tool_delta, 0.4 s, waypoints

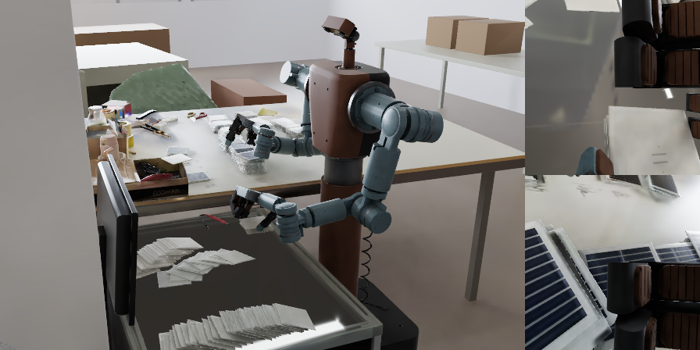R -116 682 2260, -53 83 -17, -16 -29 -94, 145, tips -79 -43 124, -125 -204 91, -100 -217 86, -14 -81 62, 5 -92 52. L -38 811 1749, -24 94 -22, -70 -1 72, 88, tips -69 65 112, -97 170 112, -71 179 111, -12 82 61, 8 92 53. Camera 838, 0 34 94, 100 0 0

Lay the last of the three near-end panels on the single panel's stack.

R500500500500500500501m500500500l500500500 L498500504500499500484t500500500i499501500m499501500r500500500l500500500
